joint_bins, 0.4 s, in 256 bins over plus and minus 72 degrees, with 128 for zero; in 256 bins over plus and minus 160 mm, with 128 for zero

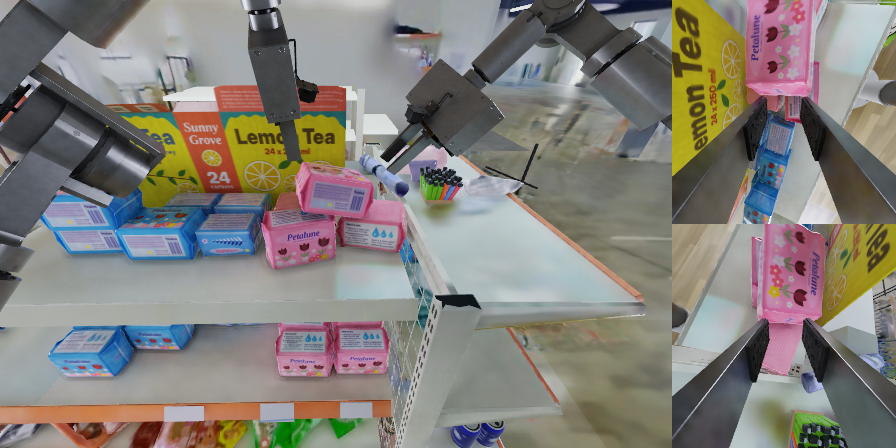R joints 17 73 25 -55 111 91 -60, 563 -109 545, 10 63 -77, 94 20 28, 31. L joints -37 107 -29 -40 -88 116 17, 519 74 587, 28 -6 -96, -95 -19 -26, 31. Torso joints 397. Base. Head 0 33. Camera 55 0 732, 84 0 -55, 0 -100 0

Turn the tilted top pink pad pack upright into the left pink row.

125 127 129 129 129 127 126 83 127 128 130 128 126 127 128 82 128 128 128 128 128 128
